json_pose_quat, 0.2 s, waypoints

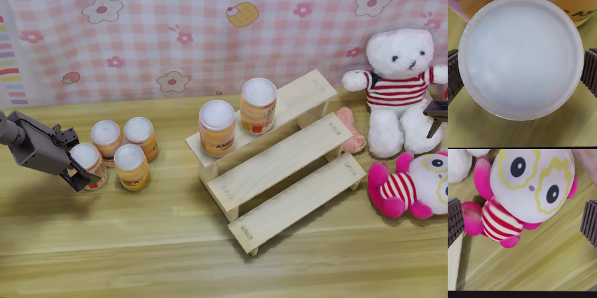R 446 -410 173, -2 0 -100, -69 -72 2, 81. L 509 283 63, 20 -35 -91, -87 -49 0, 80. Camera 21 30 957, 49 -3 -87, -5 -100 0
{"right": {"position": [0.446, -0.410, 0.173], "rotation": [0.005, 0.929, -0.371, -0.011], "gripper": 0.081}, "left": {"position": [0.509, 0.283, 0.063], "rotation": [0.104, 0.845, -0.493, 0.180], "gripper": 0.080}}

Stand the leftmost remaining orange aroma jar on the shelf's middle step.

{"left": {"position": [0.510, 0.284, 0.063], "rotation": [0.104, 0.844, -0.492, 0.185], "gripper": 0.068}}
